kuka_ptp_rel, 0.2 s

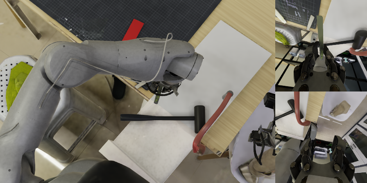R joints 34 -50 -26 -83 20 19 84, 470 -240 249, 0 -1 -100, 34 -94 1, 69. L joints -18 -78 32 -66 -51 57 -62, 452 102 125, -15 8 -98, 24 -96 -12, 13. Camera 205 15 1218, 17 13 -98, 60 -80 0

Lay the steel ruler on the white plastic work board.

R: GRIP(70.1)
L: PTP_REL {A1 -5.00, A2 -0.13, A3 0.20, A4 -16.32, A5 -24.31, A6 -0.31, A7 25.32}
L: GRIP(0.0)
